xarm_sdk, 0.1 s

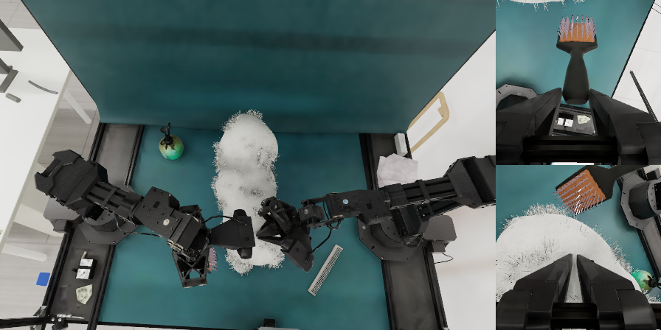R -99 -28 277, -19 71 -68, 48 67 56, 0. L -154 118 340, 1 6 -100, -98 -21 -3, 22. Camera -256 8 1010, 43 1 -90, 5 -100 2
right.set_servo_cartesian([-99.4, -27.8, 276.6, 140.6, -27.9, 165.3])
right.set_gripper_position(0)
left.set_servo_cartesian([-154.4, 118.4, 340.3, -178.5, 2.9, -77.9])
left.set_gripper_position(338)

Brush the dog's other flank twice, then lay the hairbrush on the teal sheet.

right.set_servo_cartesian([-98.5, -29.8, 266.5, 142.3, -27.0, 164.5])
left.set_servo_cartesian([-81.8, 141.3, 345.3, -178.6, 2.3, -76.9])
left.set_gripper_position(0)
